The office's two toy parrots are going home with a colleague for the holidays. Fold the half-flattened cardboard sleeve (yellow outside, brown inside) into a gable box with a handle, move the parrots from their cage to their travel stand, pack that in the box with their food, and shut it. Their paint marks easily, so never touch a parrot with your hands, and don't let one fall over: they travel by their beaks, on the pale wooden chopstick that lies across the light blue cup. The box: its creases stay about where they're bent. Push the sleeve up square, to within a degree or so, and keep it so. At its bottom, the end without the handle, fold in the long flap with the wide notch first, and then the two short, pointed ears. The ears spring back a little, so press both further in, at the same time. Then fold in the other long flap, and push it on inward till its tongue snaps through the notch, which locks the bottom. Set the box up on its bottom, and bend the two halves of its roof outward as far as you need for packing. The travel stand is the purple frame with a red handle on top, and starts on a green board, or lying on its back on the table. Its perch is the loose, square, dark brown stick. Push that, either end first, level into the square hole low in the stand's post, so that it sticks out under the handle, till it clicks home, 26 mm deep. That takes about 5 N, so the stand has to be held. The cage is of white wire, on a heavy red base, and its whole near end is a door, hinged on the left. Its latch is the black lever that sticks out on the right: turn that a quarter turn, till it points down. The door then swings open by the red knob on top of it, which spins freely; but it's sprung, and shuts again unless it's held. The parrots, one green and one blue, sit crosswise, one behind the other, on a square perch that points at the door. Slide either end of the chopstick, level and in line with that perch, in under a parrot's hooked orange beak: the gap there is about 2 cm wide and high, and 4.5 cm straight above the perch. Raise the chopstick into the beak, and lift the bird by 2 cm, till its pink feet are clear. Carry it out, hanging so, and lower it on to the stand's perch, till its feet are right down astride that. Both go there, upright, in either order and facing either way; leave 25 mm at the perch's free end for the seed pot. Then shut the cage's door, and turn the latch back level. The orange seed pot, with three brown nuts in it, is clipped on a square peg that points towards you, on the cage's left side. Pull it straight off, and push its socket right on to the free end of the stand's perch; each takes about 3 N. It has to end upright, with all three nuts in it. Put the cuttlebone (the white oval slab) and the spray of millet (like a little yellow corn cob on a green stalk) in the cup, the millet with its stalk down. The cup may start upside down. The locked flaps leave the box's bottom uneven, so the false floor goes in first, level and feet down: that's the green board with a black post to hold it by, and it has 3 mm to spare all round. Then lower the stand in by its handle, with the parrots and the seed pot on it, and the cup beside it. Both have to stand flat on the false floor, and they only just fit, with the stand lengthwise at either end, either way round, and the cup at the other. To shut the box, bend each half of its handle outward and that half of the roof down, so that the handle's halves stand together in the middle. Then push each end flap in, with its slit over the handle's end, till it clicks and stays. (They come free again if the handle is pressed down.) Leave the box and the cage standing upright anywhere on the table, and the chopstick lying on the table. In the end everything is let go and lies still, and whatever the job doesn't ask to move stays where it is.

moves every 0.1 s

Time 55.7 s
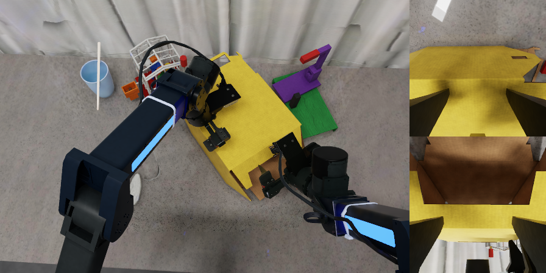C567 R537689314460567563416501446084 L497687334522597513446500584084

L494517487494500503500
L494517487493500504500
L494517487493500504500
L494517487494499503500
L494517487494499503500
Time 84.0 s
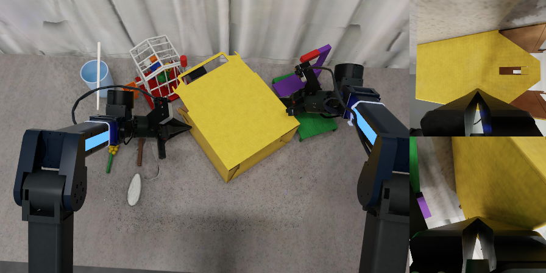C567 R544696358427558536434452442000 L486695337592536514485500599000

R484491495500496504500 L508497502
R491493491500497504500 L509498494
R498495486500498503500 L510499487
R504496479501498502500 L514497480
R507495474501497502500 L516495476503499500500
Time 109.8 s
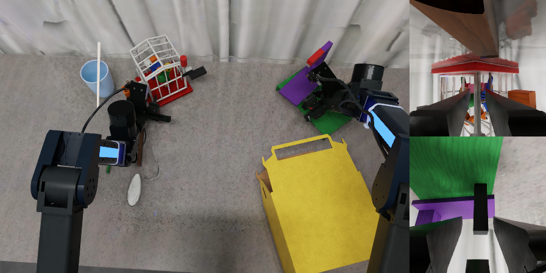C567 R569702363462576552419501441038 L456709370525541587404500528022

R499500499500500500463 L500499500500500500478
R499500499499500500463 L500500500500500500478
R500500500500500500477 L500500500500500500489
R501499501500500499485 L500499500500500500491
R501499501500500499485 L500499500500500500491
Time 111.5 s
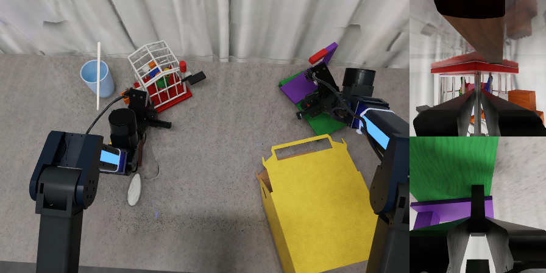C567 R567702364472577558410500456016 L455709364522541588403500525010

R505499502500514500490 L509500481
R505499502500514500490 L511500481499503500491
R506499501500514500490 L512500481499504500491
R505499501500514500490 L512500482500504500491
R506499501500514500490 L512500484500505500491
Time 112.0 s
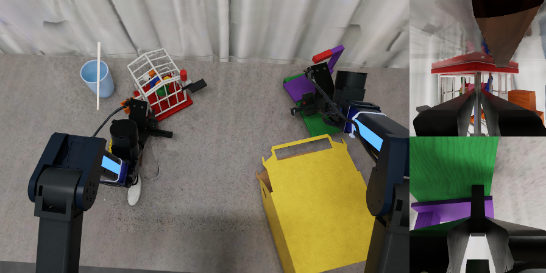C567 R568702364482577562404500473016 L456709357521541589403500523010

R505499501500510500490 L512500487500505500491
R506499500500506500490 L512500488499505500491
R505499500500501500523 L511500491499505500491
R505499500500498499523 L511500494499505500491
R504499500500498500518 L510500495499505500516
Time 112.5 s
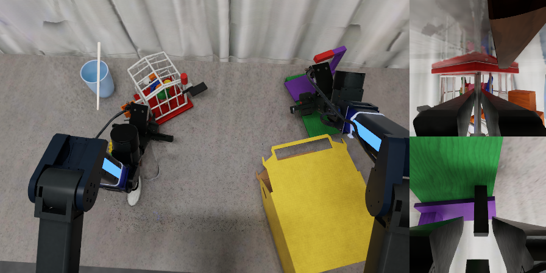C567 R569702364486577562403501477036 L457709355521541589403500523011

R502499500 L510500496499505500516
L510499496499504500513
L505497499
L504497499
L504497499
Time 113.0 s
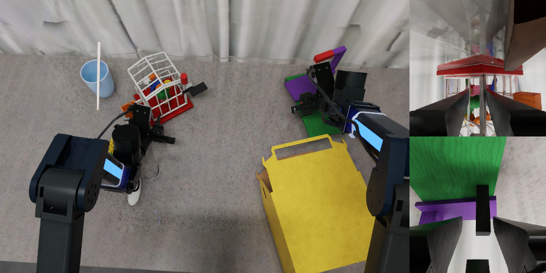C567 R569702364485577562403501476037 L458709354523542588403500525025

L504497499
R500485495500501500500 L504497499
R501474492500502500500 L504497500
R502467493501503500500 L504498500
R502471495501504500500 L504498500
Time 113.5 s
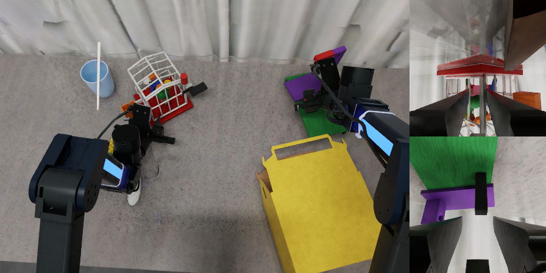C567 R569693362485576563403500477037 L458709354523543588403500525025

R502484495499503500500 L504498500
R501493497 L502496495
R501498498 L501495490
R501497500 L501495490
R501497501 L501496492
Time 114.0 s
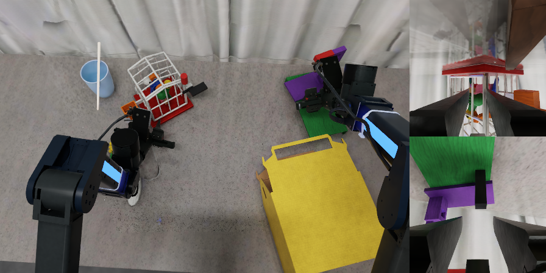C567 R569691361486577562402500478037 L459709350525543587404500527025

R501497500 L497495494
R501497500 L496495495
R501497501 L495494495
R501496501 L495495496
R501496501 L495495499
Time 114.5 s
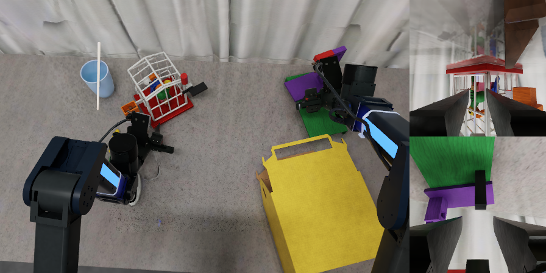C567 R569691361486577562402500478037 L459708347525543587404500528025

R501496501 L495496501
R501496501 L496497502
R501496501 L496497502
R501497501 L496497502
L496498502
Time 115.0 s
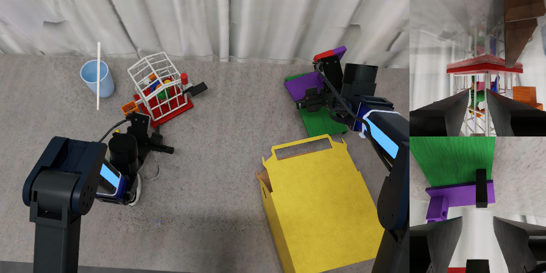C567 R570691361487577562402500479037 L459708347526543587404500528025

L496498502
L496497502
L496497502
L496498502
L496498502
L496498502
L496498502
L496498502
L497498501
L498499501
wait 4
R506498507505498501500 L512493500500498500484
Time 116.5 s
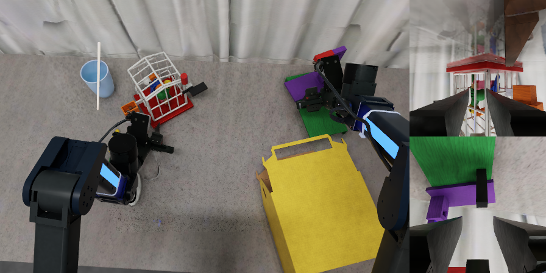C567 R570690361487576563402500479037 L459707347525542587404500528022

R514497514509496502500 L526487500500495500484
R518498517511495503500 L533485500500494499491
R518501516510494503500 L534486501499493499491
R514500517510493503500 L530487504498492499491
R513499516510492503500 L527486506499491500500
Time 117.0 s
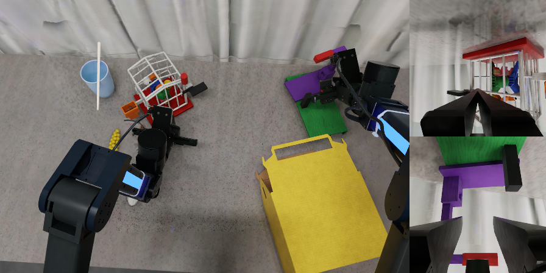C567 R578688370479564574404500473037 L474699348518541589402500520000

R515500516511493503500 L528487508498492500500
R516501516511493503500 L527488511498491500500
R515501515510493503500 L525487513498491499500
R514500515510493503505 L523488516498490500500
R513500514510493503505 L521490518498490500500
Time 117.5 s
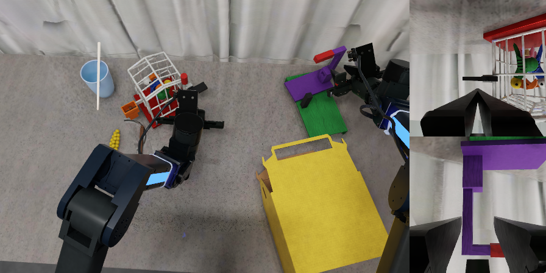C567 R586687377471551581406500466039 L487691355509541591400500510000

R511502512509493503500 L517494517498491500500
R508503508506495502500 L510502509496493501500
R502504503503497501500 L503504510496493501500
R498504500 L499504512497492501500
R497505499 L497505512498492501500
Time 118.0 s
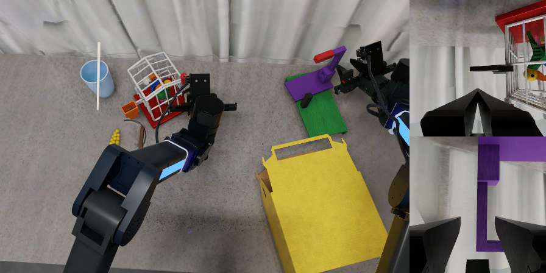C567 R590685381466542584408502461042 L493687363499542591400501499000

R497506498 L497506509498493501500
R497506498 L499506506498495500500
R497506498 L499505505498496500500
R497507498 L499504505499496500500
R497507498 L499504506499495501500
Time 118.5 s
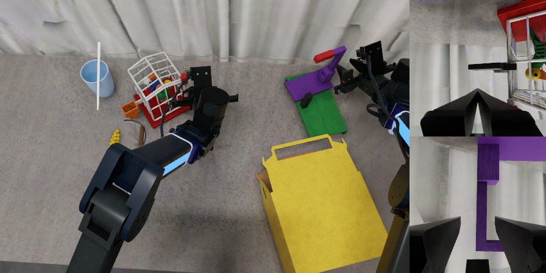C567 R590685381465542584408502461042 L493687367493542590400501492000

R498506498 L499505506499495501500
R498505499 L499506502498497501500
R498505499 L498507499
R498505499 L499506498
R498504499 L499505499
